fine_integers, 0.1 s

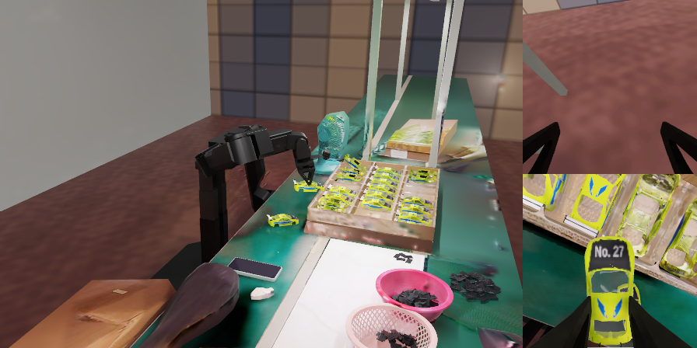R 511 -161 161, 21 10 -97, 41 -91 -1, 35. L 610 263 -228, 84 8 -53, 1 -99 -12, 99. Base. Camera 943 -1833 815, -33 88 -34, 94 35 0
51072,-16130,16147,-29973,-6415,-3527,3529,61049,26260,-22809,-26526,724,-14536,9905,0,0,0

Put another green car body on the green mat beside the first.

48034,-16060,15922,-29754,-7222,-3409,0,61048,26273,-22807,-26523,716,-14535,9906,0,0,1
